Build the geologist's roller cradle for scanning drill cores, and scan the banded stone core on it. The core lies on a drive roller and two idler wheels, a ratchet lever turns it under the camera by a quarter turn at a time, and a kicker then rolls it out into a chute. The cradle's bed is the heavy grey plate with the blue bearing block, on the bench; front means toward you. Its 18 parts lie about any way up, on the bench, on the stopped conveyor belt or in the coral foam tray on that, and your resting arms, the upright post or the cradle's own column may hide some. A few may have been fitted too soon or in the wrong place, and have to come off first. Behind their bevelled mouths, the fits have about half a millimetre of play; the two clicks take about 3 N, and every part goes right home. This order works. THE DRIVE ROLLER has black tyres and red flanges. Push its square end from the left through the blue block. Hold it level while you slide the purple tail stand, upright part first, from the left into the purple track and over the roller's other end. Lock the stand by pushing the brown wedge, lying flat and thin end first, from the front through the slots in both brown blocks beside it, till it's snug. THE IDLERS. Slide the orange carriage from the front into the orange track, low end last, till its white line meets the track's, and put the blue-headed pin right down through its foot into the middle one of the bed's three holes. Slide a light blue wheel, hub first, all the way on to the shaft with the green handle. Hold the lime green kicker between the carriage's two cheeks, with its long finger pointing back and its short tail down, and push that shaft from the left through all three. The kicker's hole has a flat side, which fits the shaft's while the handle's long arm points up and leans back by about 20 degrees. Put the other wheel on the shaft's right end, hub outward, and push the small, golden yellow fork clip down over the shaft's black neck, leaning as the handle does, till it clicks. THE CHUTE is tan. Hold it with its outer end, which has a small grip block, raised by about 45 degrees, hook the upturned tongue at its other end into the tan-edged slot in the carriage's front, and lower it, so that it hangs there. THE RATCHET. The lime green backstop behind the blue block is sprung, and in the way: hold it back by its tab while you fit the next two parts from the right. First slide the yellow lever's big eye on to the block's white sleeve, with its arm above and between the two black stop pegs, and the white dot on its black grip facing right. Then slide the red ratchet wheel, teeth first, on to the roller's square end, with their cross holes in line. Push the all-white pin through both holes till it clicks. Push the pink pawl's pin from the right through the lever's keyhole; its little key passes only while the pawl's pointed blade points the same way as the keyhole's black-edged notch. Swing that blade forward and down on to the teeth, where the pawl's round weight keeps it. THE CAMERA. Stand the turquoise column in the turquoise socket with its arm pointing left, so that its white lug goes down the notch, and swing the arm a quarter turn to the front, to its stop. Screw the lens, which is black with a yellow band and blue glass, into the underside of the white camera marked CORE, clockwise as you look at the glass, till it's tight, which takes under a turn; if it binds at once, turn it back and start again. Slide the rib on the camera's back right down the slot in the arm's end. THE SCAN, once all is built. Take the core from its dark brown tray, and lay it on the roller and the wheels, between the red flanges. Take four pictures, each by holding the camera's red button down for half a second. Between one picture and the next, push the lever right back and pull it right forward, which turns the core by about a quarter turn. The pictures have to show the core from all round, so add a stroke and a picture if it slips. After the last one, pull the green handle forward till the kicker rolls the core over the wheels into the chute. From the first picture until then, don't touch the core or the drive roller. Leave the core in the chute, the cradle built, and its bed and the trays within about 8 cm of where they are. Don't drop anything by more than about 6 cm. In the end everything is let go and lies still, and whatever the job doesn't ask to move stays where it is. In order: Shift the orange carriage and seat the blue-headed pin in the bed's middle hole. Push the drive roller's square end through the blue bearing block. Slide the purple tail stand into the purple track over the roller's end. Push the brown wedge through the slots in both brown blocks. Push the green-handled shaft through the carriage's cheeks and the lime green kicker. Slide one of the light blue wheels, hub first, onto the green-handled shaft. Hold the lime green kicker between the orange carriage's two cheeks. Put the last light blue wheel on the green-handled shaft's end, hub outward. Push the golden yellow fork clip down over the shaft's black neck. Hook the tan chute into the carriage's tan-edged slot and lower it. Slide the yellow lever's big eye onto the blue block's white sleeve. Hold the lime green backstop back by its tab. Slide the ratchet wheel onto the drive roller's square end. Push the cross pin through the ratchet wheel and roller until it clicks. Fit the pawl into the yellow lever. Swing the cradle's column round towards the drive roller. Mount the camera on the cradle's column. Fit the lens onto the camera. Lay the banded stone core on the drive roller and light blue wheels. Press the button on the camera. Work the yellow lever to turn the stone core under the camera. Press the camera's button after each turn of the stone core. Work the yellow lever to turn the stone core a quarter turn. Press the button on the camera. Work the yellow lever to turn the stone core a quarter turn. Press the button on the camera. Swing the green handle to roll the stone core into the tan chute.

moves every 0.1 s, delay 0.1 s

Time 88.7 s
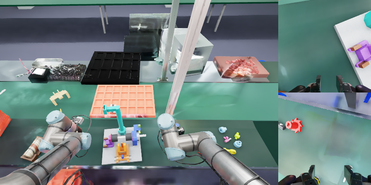C547 R558716358533592519410537475061 L416730357526597502592476469034

R525504503504511499500 L493499500497490502500
R525504503504511499500 L493499499497490502500
R523503503504510499500 L494499500497491501500
R522503503504510499500 L494499500498491501500
R523503503504511499500 L493499500498491501500
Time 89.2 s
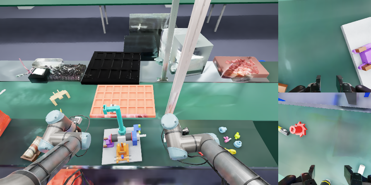C547 R564717359535591520409539486061 L415730356525597502595476478034

R523504504504511499500 L493500500498490502500
R524504504504511499500 L493500499497490502500
R525504504504511499500 L493499499497490502500
R522504504504510499500 L494499499498491502500
R522504504504510500500 L493499500498491502500
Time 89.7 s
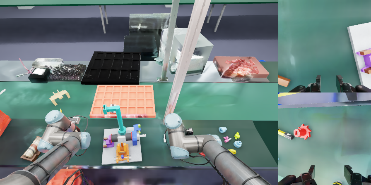C547 R571718361539590520408540498061 L413730356523597502597478488034

R523504504504511500500 L493499500498491502500
R523504504505511499500 L493499500498491502500
R524504504505511499500 L493499500498490502500
R525504504505511499500 L493499500498490502500
R522504504504510499500 L494500500498491501500
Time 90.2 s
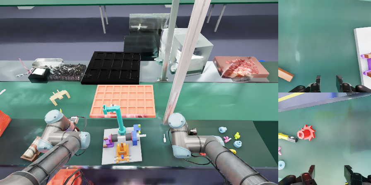C547 R578718363541589520409540510061 L411730356521598502598479497034

R522504504504510499500 L493500500498491501500
R522504504505510499500 L493500500498491502500
R523504505505510499500 L493500499498490502500
R524504505505511499500 L493500499497490502500
R524504505505511499500 L493499499497490502500
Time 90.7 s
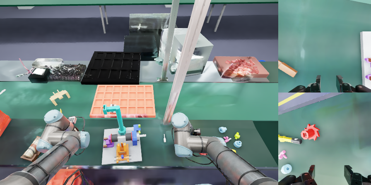C547 R585719365544587520411540521061 L409730356519598501598481507034

R522504504505510500500 L494499500498491502500
R522504505505510500500 L493499500498491502500
R522504505505510500500 L493499500498491502500
R523504505505510499500 L493499500498490502500
R524504505506510499500 L493499499498490502500
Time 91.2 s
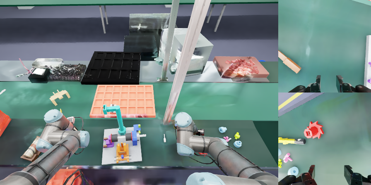C547 R592720367547586520414539534061 L407730356517599501597483518034

R524504505506511499500 L493499499498490502500
R522504505505510499500 L494499499499491502500
R522504505505510499500 L494499500499491502500
R522504505505510499500 L493499500499490502500
R523504506506510499500 L493500500499490502500
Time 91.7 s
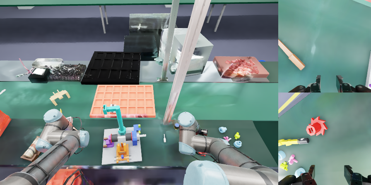C547 R599721369550584520419537545061 L406730356515599501595486528034

R523504506506510499500 L493500499498490502500
R524504507507510499500 L493500499498490502500
R521503506506509499500 L493500499498491501500
R522503506506509499500 L493499500499491501500
R522504506506509499500 L493499500499491501500
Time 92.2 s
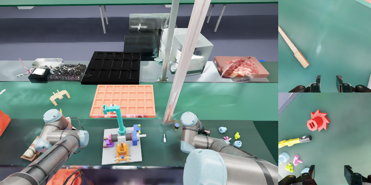C547 R605722371552583521423535554061 L404730355513599501592487536034

R523504506506510500500 L493500500499490502500
R524504506506510500500 L493500499498490502500
R524504506507510500500 L493500499498490502500
R522503506506509499500 L494499499499491502500
R522503506506509499500 L494499499499491502500
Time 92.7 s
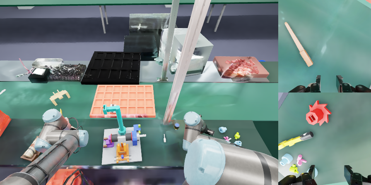C547 R611723373554581521429531564061 L402729355512599500588490546034

R522503506506509499500 L493499500499490502500
R523503506507510499500 L493499500499490502500
R524503506507510499500 L493500499499490502500
R524504507507510499500 L493499500499490502500
R522503506506509499500 L493499499499491502500
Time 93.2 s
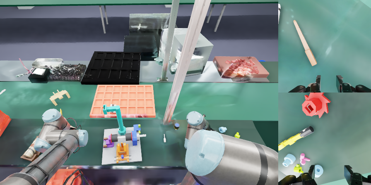C547 R618723375557579521437526573061 L400729355509600500583492555034

R522504506507509499500 L493499500499491502500
R522504506507509499500 L493499500499490502500
R523504506507509499500 L493499500499490502500
R524504506507509499500 L493499499499490502500
R524503506507510500500 L493500499499490502500
